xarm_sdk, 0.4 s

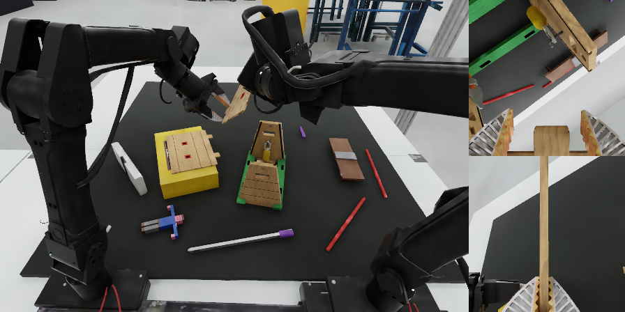R 336 -36 330, 93 18 -33, -3 -84 -55, 4. L 380 46 216, 12 -70 -71, 79 -36 49, 39. Camera -208 -4 563, 76 3 -65, 4 -100 0
right.set_servo_cartesian([335.8, -35.9, 330.4, -121.1, -50.2, -54.1])
right.set_gripper_position(37)
left.set_servo_cartesian([380.4, 45.9, 216.2, 145.0, 30.6, 45.7])
left.set_gripper_position(367)

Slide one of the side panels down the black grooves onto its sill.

right.set_gripper_position(0)
left.set_servo_cartesian([373.0, 67.2, 236.1, 145.8, 30.7, 45.6])
left.set_gripper_position(372)
